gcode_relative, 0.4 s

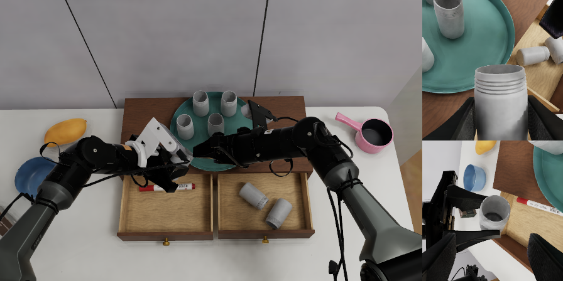R 391 -17 249, 14 82 -56, 13 -57 -81, 64. L 392 53 201, 22 -64 -74, -80 -55 24, 40. Camera 76 -25 969, 43 0 -90, -2 -100 -2

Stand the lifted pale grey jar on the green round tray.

T1 G91 G1 X0.3 Y-1.0 Z-0.6 A-0.2 B-0.4 C-0.1 S64.6
T2 G91 G1 X-0.7 Y-1.4 Z-1.2 A0.0 B0.3 C0.1 S26.3
